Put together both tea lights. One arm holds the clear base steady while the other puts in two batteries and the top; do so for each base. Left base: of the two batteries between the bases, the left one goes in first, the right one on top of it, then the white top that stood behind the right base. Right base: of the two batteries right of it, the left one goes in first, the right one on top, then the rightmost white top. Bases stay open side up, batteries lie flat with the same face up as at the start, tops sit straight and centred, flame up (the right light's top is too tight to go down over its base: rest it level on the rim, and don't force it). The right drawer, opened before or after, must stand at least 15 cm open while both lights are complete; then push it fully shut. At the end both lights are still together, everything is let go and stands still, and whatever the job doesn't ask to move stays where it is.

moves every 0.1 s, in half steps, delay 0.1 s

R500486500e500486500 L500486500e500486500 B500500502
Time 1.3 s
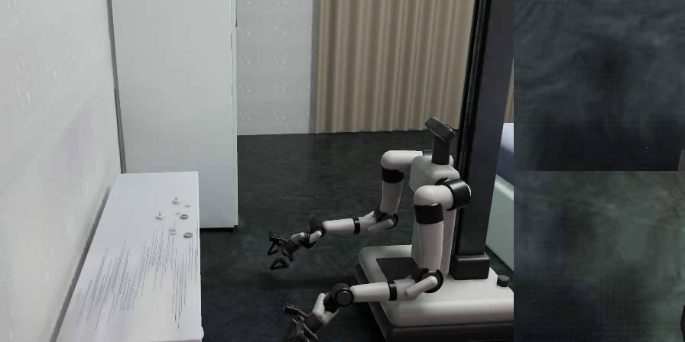C520 R509801789425566507490478597089e627748787 L522803648428567480493522597089e637748668

R500470500e500472500 L500472500e498472500
R498456498e500460500 L498458500e498460500
R498456500e498456500 L498456500e498456500
R500454500e498450500 L500456500e498450502
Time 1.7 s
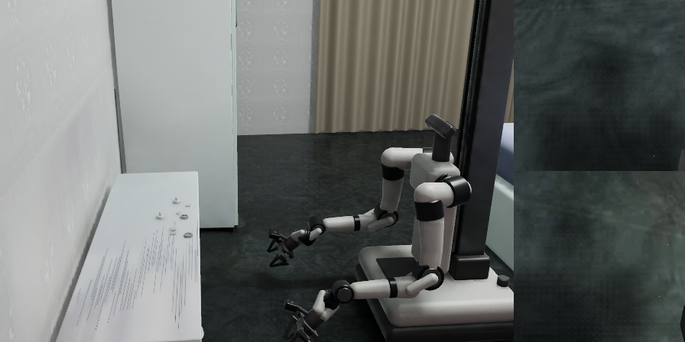C520 R509797789425566507490478597089e627745787 L522799648428566480493522597089e637745668

R500454500e500452500 L500456502e498452502
R500454500e500454500 L498456502e498454502
R500456500e500454500 L498456502e498454502
R500454500e500454500 L498456502e498454502
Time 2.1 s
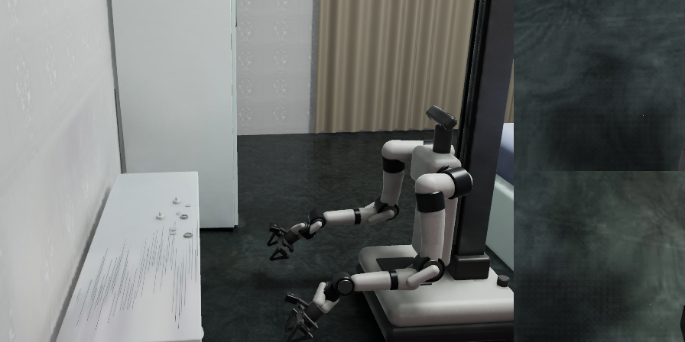C520 R509790789425566507490478597089e627737787 L522792648428566480493522597089e637737668

R500454500e500454500 L500458500e498454500
R498454498e498454500 L500458500e498454500
R498454500e498454500 L500456500e500454500
R500454500e500454500 L500454500e500454500
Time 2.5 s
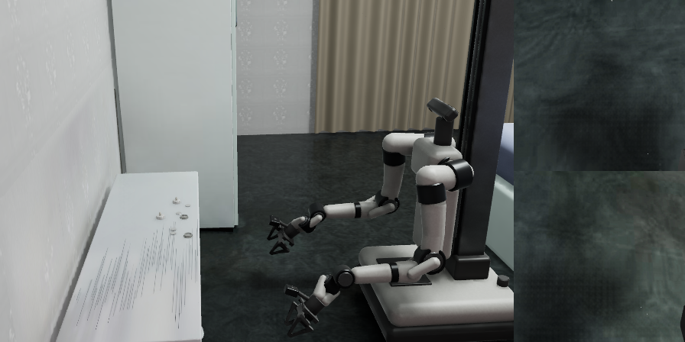C520 R509783789425566507490478597089e627730787 L522785648428567480493522597089e637730668

R500456500e500454500 L498454500e498454500
R500454498e500454500 L498454500e498454500
R498454500e498454500 L498454502e498454500
R500454500e500454500 L500454500e500454500
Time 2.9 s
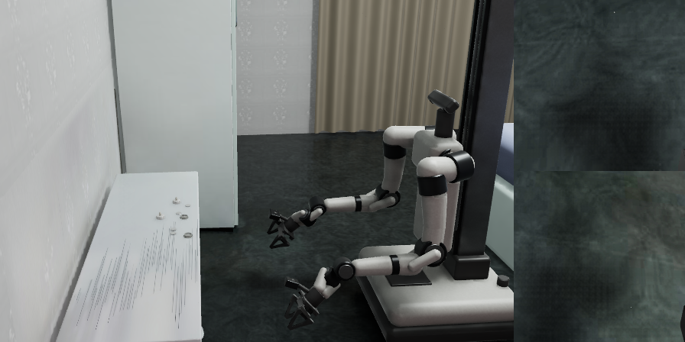C520 R509776789425566507490478597089e627723787 L522778648428567480493522597089e637723668

R500454500e500454500 L500456500e500456500
R500454498e500454500 L498454500e498454500
R500456500e498454500 L498454500e498454500
R500456500e498454500 L498454502e500454500
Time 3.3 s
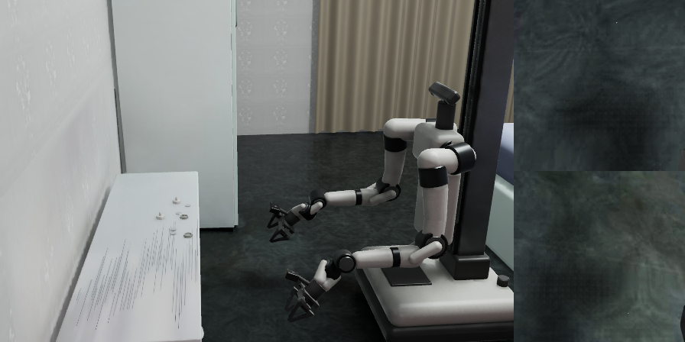C520 R509769789425566507490478597089e627716787 L522771648428567480493522597089e637716668

R498454500e498454500 L500456500e500456500
R498454500e498454500 L500456500e500456500
R500454500e500454500 L500454502e500454500
R500456498e500454500 L498454500e498454500
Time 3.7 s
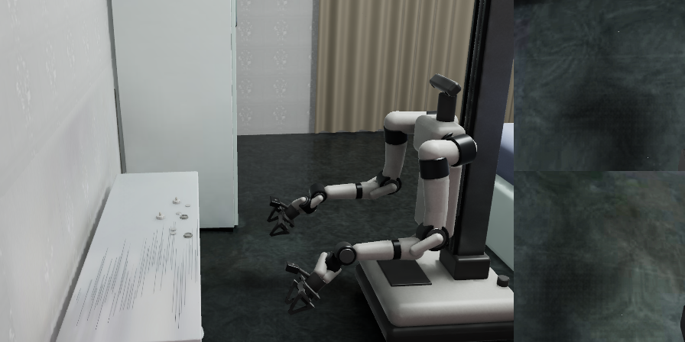C520 R509762789425565507490478597089e627709787 L522764648428567480493522597089e637709668

R500456500e500454500 L498452500e498454500
R500456500e500454500 L498454500e498454500
R500456500e500454500 L498454500e498454500
R500456500e500454500 L498454502e498454500
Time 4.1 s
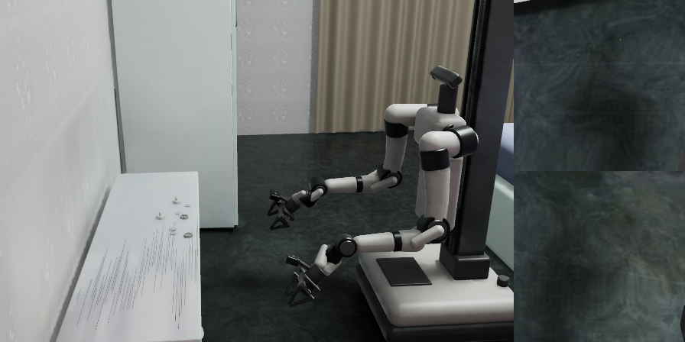C520 R509755789425565507490478597089e627702787 L522757648428567480493522597089e637702668

R500456500e500454500 L500456500e500454500
R500456500e500454500 L500456500e500454500
R500454500e500454500 L500456500e500454500
R500454500e500454500 L498454502e498454500
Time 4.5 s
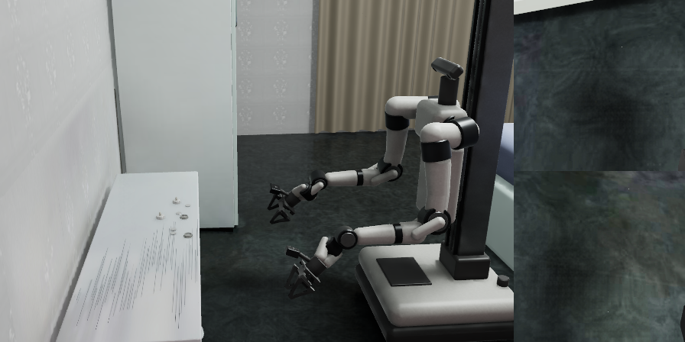C520 R509748789425566507490478597089e627695787 L522750648428567480493522597089e637695668

R500454500e500456500 L498454502e500456500
R500456498e500456500 L500458500e500458500
R498468498e500470500 L500472500e500470500
R498482500e500484500 L500484500e500484500
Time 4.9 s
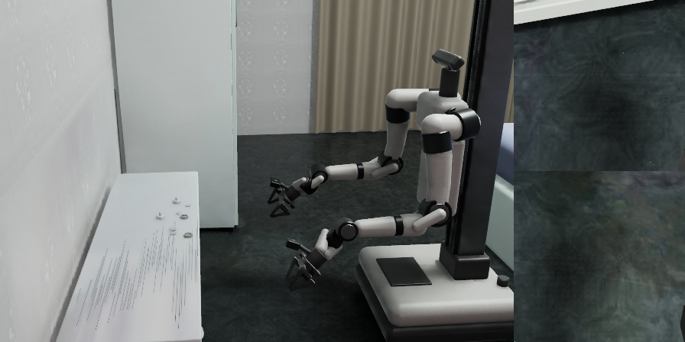C520 R509742789425566507490478597089e627689787 L522744648428567480493522597089e637689668

R500492500e500494500 L498494500e498494500
R500496498e500496500 L498496500e498496500
R500496498e500496500 Le500496500
R500496500
R500496500
R500496500
R500496500 L500496502
L500496502
L500496500
L500496500
L500496500
L500496500
L500496500
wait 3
R501484494498490500500 L502482504502510500500
R501470490498482498500 L503468508506520501500
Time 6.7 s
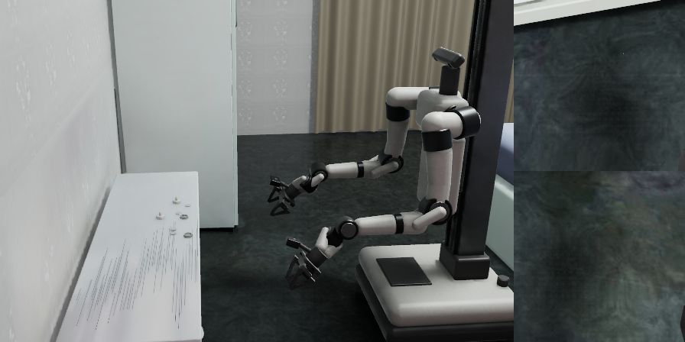C520 R509740789425566507489478597089e627687788 L522742648428567481494521598089e637687667

R503454486498472498500 L507452509508530503500
R504450480496466496500 L513450513508536501500
R504446482496462496500 L517452512508538499500
R503444484496462496500 L515448511508538501500
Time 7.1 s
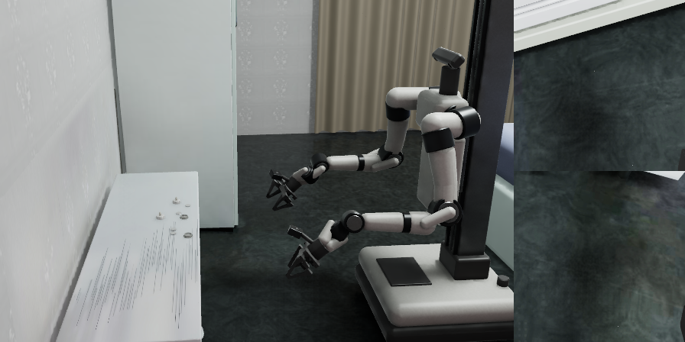C520 R510733785427567490470481594089e628685796 L522733651425566501515516598089e642685659

R504440482496462498500 L513442507508538503500
R504440482496462498500 L511442509510540503500
R504442482498462496500 L511442511510540503500
R501438484498462498500 L511440511508538503500
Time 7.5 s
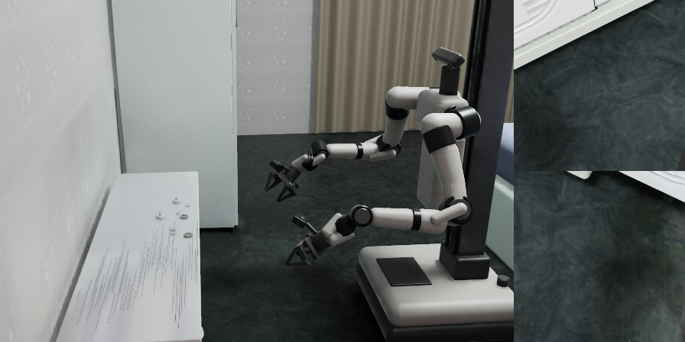C520 R511723782434569469447486583089e627678807 L525723654428564526541509591089e646679648

R500436480496460500500 L507432513508538505500
R502438480496462498500 L505430512508540505500
R503440484496462496500 L505434511510540503500
R502440482496462498500 L505436509510538503500
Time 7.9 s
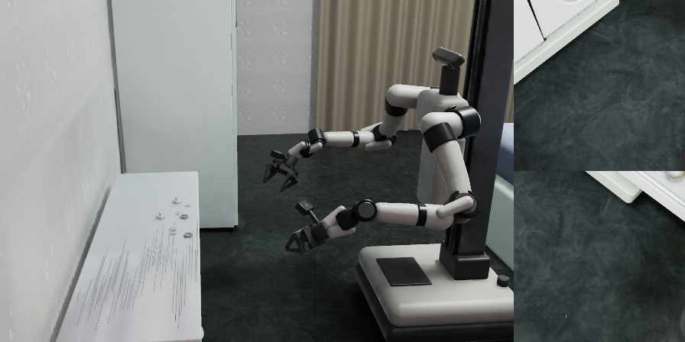C520 R511709776448568448423490564089e623668815 L527710659439559553567504574089e646671640

R503444484496462498500 L506440505508536503500
R505446484496462496500 L507438509508538503500
R503442484496462496500 L505436509510538503500
R501440484496464498500 L505436509510538505500
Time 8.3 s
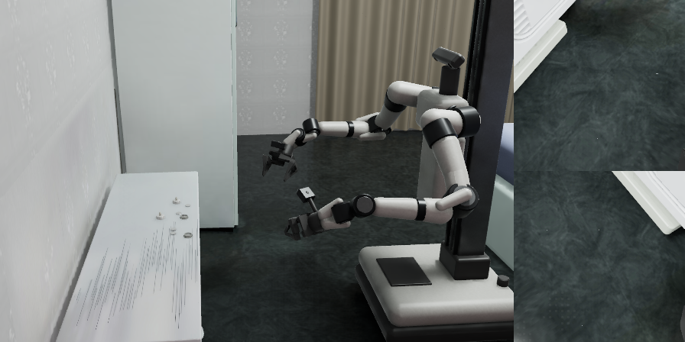C520 R513701773464567436410494544089e619661819 L528700661452554569583501556089e642666636

R502438482496464498500 L507440513510538503500
R504442482496462496500 L509440515510540503500
R502440482496462498500 L505440514510536503500
R500438478496464498500 L503442514510534503500
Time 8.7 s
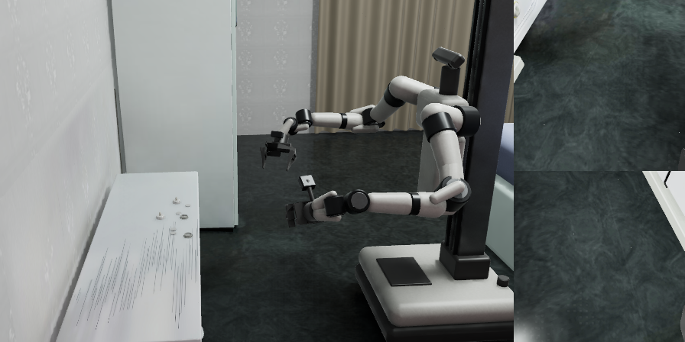C520 R514690770484566427402497520089e612654818 L530689663472549583595500532089e635660635

R500454482496474498500 L501464510508520503500
R499470488498484500500 L497482506504506502500e491472491
R501482492500488500500e484472497 L500494504e499472486
R503488494500488498500e484468499 L501502494
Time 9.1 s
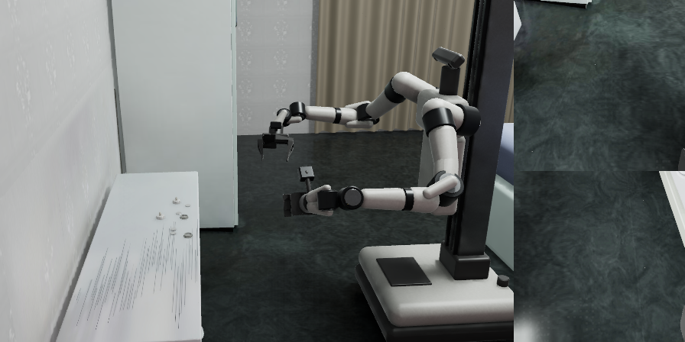C520 R513682767496565424400498504089e607649816 L531684666482545588598500520089e631656635

R502482496498488498500 L495492489
R498474502498490500500 L496494496
R498484496500494500500 L498496500e499482492
R500492496e496484502 Le499482494
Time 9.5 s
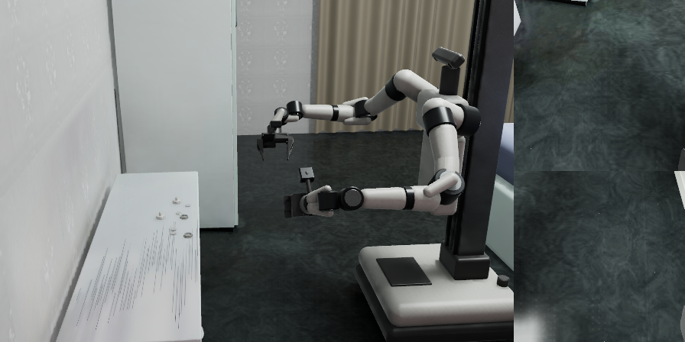C520 R514680766502564423400499497089e604645815 L531684665482545587598500520089e631655634

R500496498e500486504
R498496502
R495496506
R496496504
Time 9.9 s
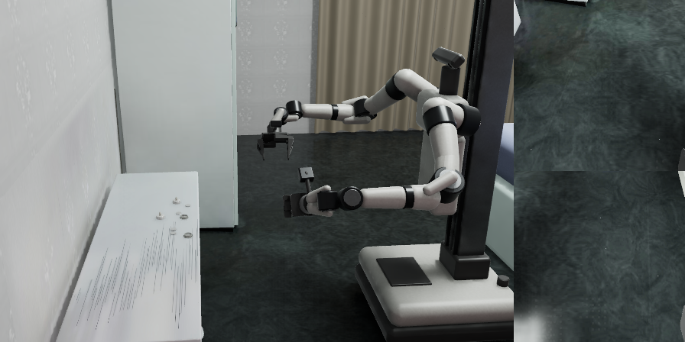C520 R515680765504564423400500495089e604644815 L531684665482545587598500520089e631653633

R498498502
R498496504
R500496502
hold
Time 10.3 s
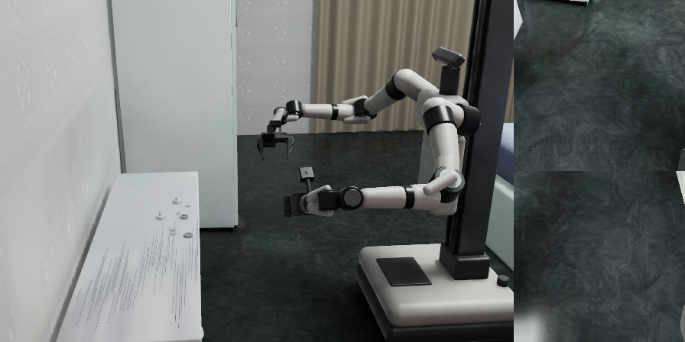C520 R514680766503564424400500496089e604644815 L530684665481545587598501521089e631653633

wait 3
B505500500
B510501500
B515501499
B518501500
